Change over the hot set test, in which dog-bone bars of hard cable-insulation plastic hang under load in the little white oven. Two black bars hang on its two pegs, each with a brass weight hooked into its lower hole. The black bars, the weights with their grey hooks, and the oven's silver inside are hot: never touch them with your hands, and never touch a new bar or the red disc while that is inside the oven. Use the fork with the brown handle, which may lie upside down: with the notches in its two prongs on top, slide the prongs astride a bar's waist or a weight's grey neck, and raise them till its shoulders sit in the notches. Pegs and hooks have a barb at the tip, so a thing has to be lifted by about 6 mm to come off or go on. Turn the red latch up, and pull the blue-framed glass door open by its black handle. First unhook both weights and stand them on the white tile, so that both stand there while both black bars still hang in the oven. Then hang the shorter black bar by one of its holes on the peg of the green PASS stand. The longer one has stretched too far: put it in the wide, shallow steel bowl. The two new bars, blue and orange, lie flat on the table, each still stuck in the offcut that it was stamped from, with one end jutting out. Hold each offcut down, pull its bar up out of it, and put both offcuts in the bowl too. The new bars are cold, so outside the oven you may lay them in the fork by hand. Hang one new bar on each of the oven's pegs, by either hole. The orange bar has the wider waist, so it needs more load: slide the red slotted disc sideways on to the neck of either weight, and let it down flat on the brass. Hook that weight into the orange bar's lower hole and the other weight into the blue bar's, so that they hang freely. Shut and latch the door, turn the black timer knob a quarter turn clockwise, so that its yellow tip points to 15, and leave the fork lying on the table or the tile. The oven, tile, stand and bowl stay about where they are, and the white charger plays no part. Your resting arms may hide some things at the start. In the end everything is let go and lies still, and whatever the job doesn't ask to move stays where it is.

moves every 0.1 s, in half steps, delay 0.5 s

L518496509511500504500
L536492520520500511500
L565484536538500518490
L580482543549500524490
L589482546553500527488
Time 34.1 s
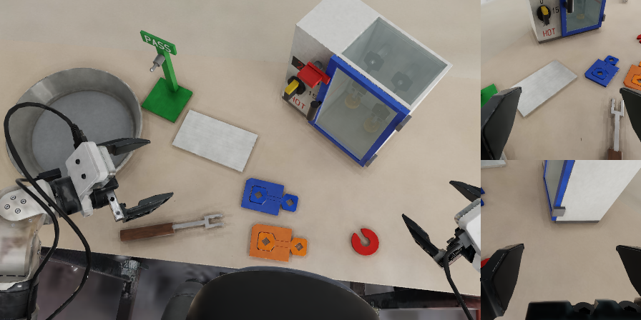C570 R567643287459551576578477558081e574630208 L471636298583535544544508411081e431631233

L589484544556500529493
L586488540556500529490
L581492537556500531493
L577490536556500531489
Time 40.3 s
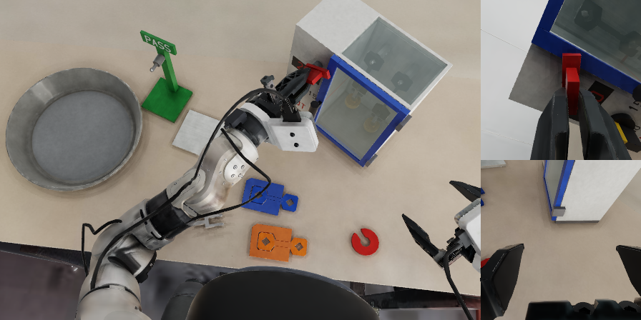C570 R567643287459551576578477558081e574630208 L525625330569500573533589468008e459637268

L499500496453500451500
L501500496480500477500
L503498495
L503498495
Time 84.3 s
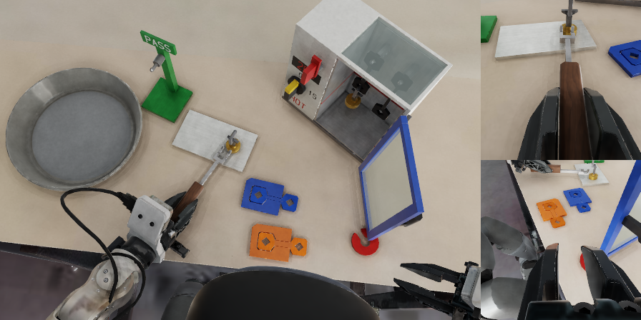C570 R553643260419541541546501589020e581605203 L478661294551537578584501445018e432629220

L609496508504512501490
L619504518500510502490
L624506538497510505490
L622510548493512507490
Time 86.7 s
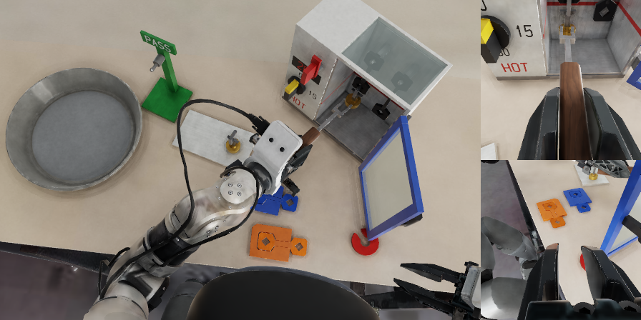C570 R553643260419541541546501589020e581605203 L526651315566537565570501428018e463644259

L510502509
L508498513500496500490
L508500511
L508502511
L506500513
L508498511
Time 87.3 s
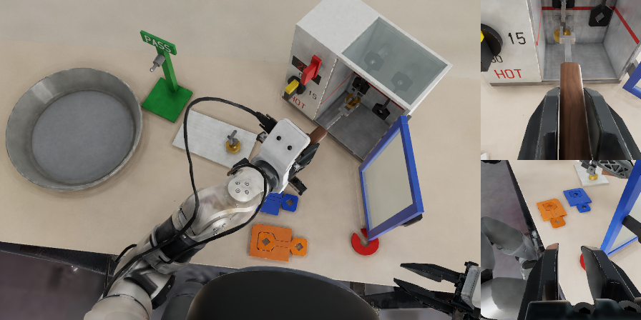C570 R553643260419541541546501589020e581605203 L528650315567537565569501428018e465644260

L508500509502498500490
L510500510
L510498509
L505498505
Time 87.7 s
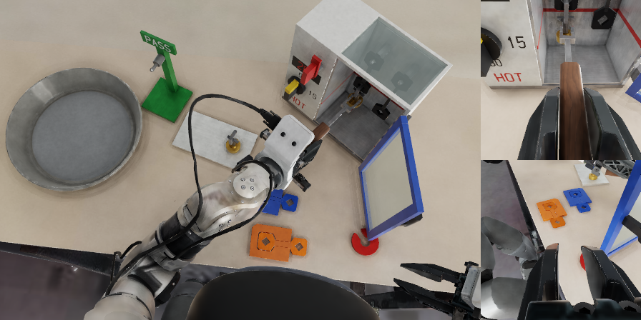C570 R553643260419541541546501589020e581605203 L530650317566538566570501429018e467643261

hold
hold
hold
L500492502
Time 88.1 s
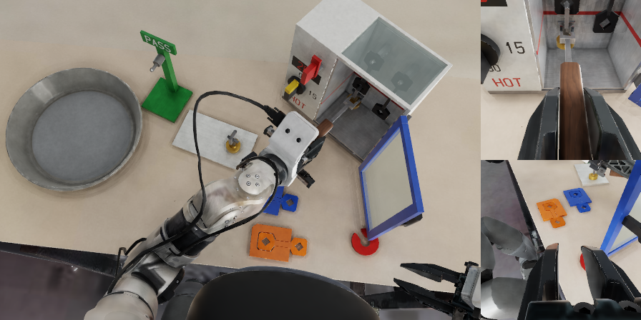C570 R553643260419541541546501589020e581605203 L531650318565537566571501429018e468643262

L500484502
L500478500
L498474500
L498484500
L500490500
L500494500
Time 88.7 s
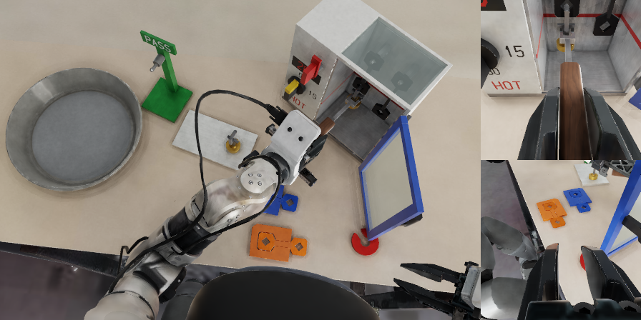C570 R553643260419541541546501589020e581605203 L532650319565537566571502430018e469643263

L500494500
L500494502
L500494502
L500494502
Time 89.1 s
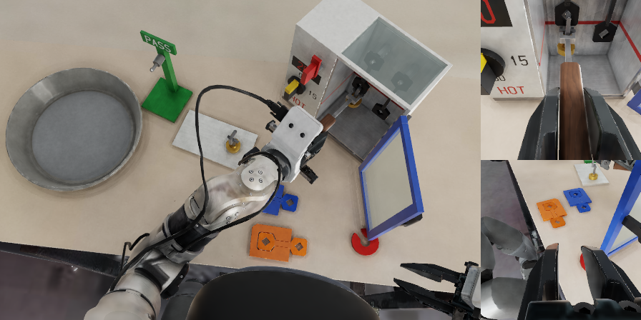C570 R553643260419541541546501589020e581605203 L531647319564538567571502430018e470642264

L500496500
hold
hold
hold
hold
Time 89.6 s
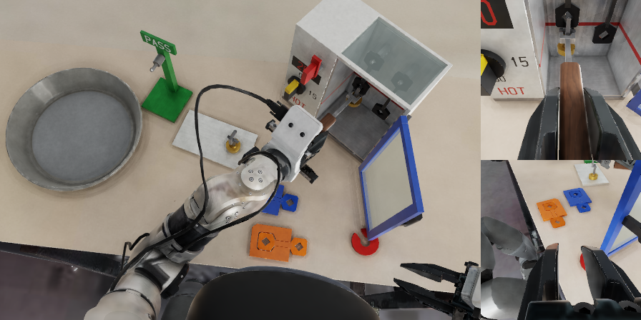C570 R553643260419541541546501589020e581605203 L531647319565537567571502430018e470642264

L497500496500498500490
L492500491
L488502488
L487504486
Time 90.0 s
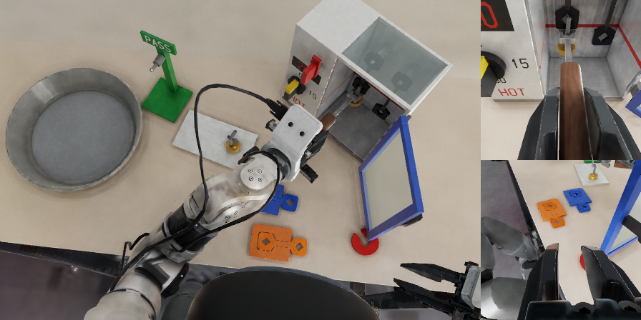C570 R553643260419541541546501589020e581605203 L531646319565537567571502430018e470642264

L486504488
L488504488
L484504487
L481504483
L470506469
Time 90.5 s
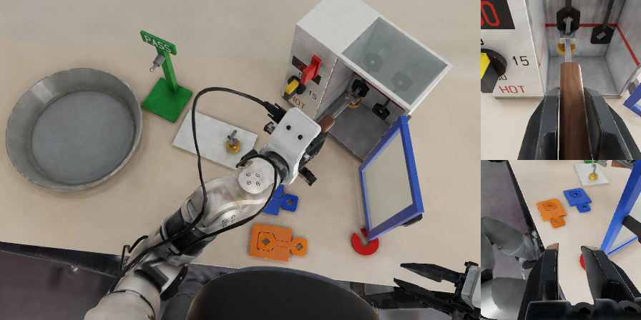C570 R553643260419541541546501589020e581605203 L530646317565536567572502430018e469643263

L460508456498502502490
L451510452498512500490
L446510454500520500490
L442500467500520498490
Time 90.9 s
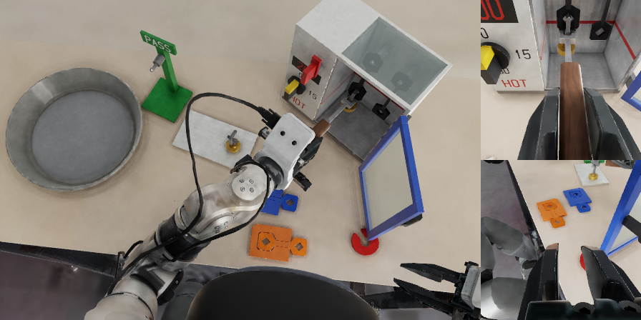C570 R553643260419541541546501589020e581605203 L528646315565536567572502430018e467644261

L442486479499518496490
L431474498499510496490
L416472508499506496490
L398462521499498496490
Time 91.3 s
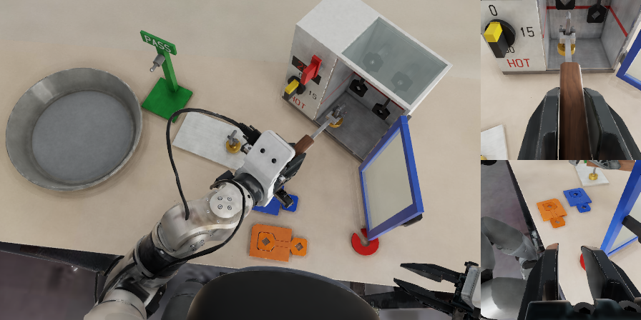C570 R553643260419541541546501589020e581605203 L520648309566538565570502428018e460645256

L381456530501492496490
L382460534501484496490
L390470533501480496490
L405484524501480496490
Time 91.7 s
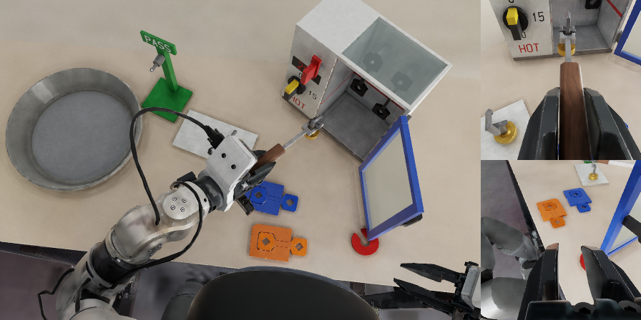C570 R553643260419541541546501589020e581605203 L509646306572538558562502422018e446641252

L410496517500478498490
L418512506502476500490
L423522499502474502490
L433538487502476502490
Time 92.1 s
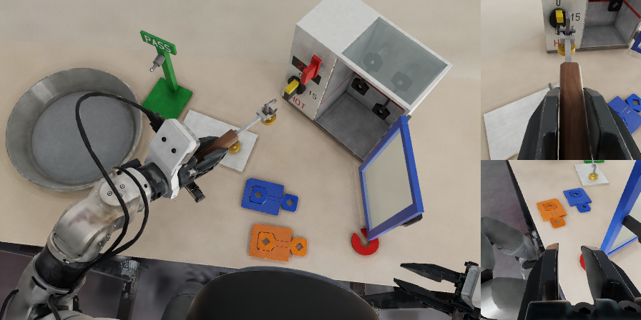C570 R553643260419541541546501589020e581605203 L490640310570538561565501424018e435634247

L442546479503476504490
L456550479505482503490
L467546483505486505490
L482542491503494506490
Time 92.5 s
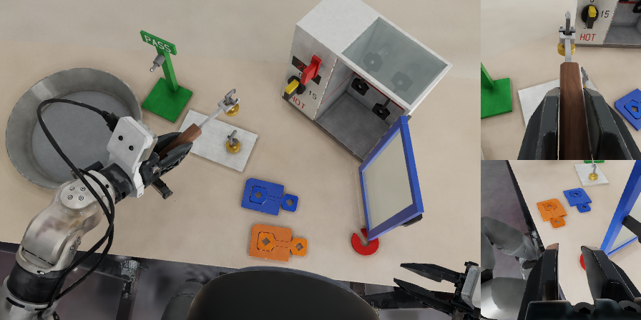C570 R553643260419541541546501589020e581605203 L477641311563537568574498432018e432632239

L487542494499496504490
L491530495
L491520495
L491514495
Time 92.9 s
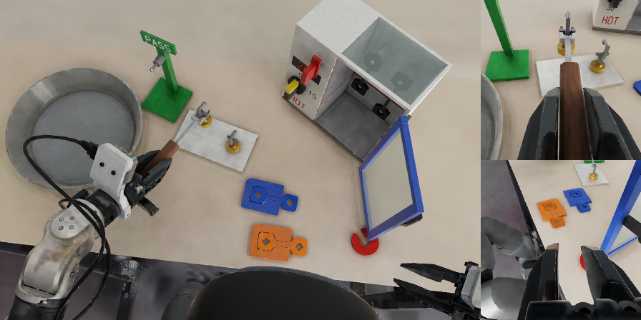C570 R553643260419541541546501589020e581605203 L469648307555536575581498442018e434634229

L491512493
L491510495
L493510495
L493508495
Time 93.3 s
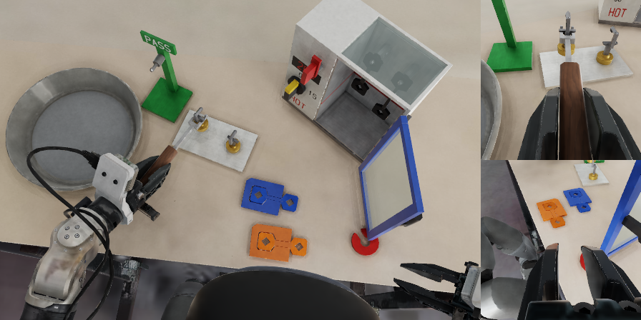C570 R553643260419541541546501589020e581605203 L468653307553535578583500444018e436636226

L495506497
L498502498
hold
hold
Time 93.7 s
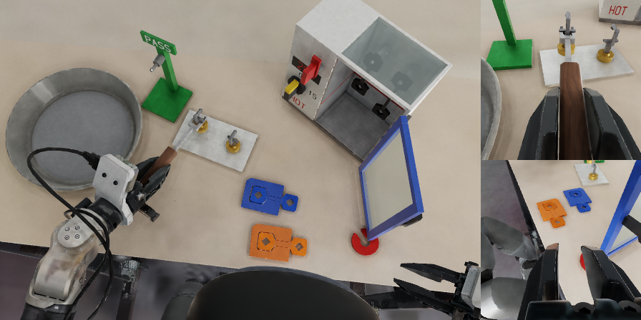C570 R553643260419541541546501589020e581605203 L468654306553535577583500444018e436636225

L498510500
L498518498
L498522498
L502516498
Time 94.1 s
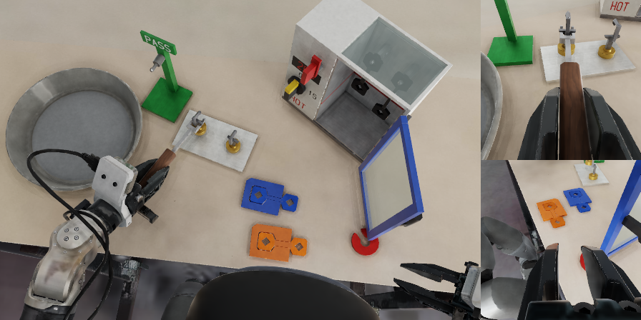C570 R553643260419541541546501589020e581605203 L467655306552536577583500444018e436636225

L502516498
L502516498
L502518500
L502518498
L502512500
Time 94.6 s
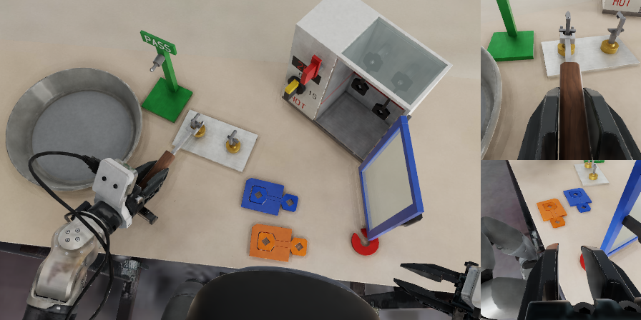C570 R553643260419541541546501589020e581605203 L466657306552536577583500444018e436636225

L504506499
L504504499
hold
hold
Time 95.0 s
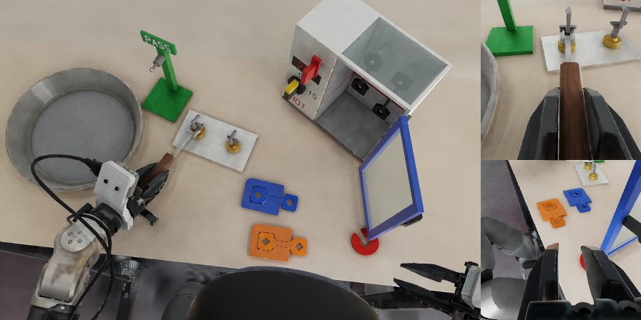C570 R553643260419541541546501589020e581605203 L466660306552536577583501444018e437637224

hold
hold
hold
hold
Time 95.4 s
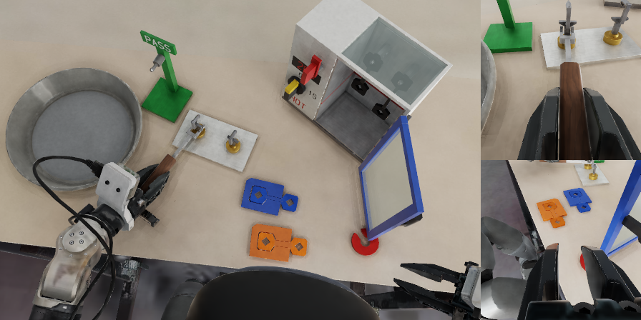C570 R553643260419541541546501589020e581605203 L466661306552536577583501444018e437637224

hold
L495500493
L492500487
L489498482500498500490
L487494484500496500490
L482494479
L478494475
L477492473
L477490473504502499490
L495476472502512500490
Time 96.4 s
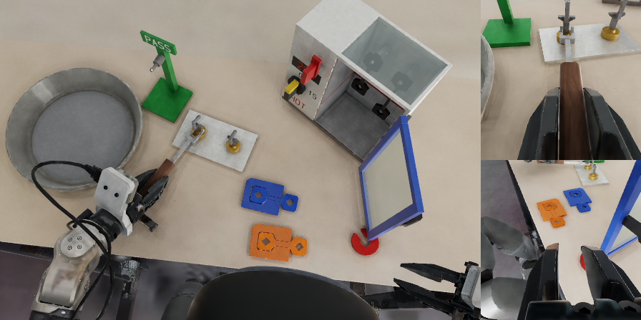C570 R553643260419541541546501589020e581605203 L466661303552537577583500444018e437636222

L509464472502520502490
L543446468498532502490
L565434465496542501490
L583432474494542499490
